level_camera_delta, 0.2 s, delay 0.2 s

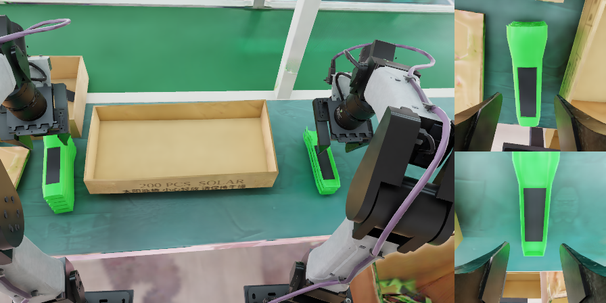R 292 608 447, 0 95 32, 99 -3 10, 60. L -303 590 411, -8 94 33, 98 1 21, 61. Camera 718, 8 82 57, 100 -9 0

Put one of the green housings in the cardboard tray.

R499505498499499501501 L497502499499498500499
